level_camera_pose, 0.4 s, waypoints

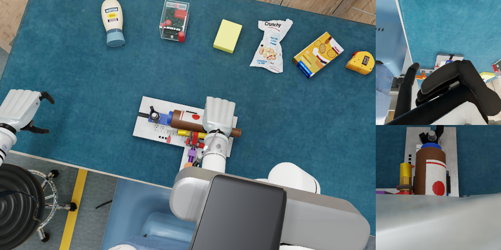R 52 1020 222, -49 86 11, 22 0 97, 0, tips -28 96 126, -33 110 128, -30 80 72, -46 83 67, -64 89 60. L -382 935 210, 57 82 -5, 9 0 100, 71, tips 36 59 138, 39 144 136, 32 81 71, 49 85 65, 65 90 57. Camera 1125, 0 98 19, 100 0 0
R513755305451586511522500597000t500500500i500500500m500500500r500500500l500500500 L405734302557582495509500600071t500500500i500500500m500500500r500500500l500500500

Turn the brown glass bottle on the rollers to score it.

R514757309451586512523500597000 L405734302557582495509500600076t500501500i500499500
